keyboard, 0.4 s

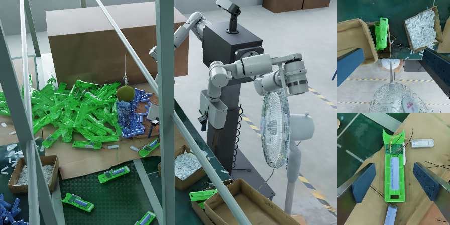R -84 1228 1540, -32 84 -43, -81 -1 58, 60. L 173 924 1180, -3 100 -1, -37 -1 93, 94. Camera 1289, 0 56 83, 100 0 0

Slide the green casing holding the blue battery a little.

R> a1 r24 z10
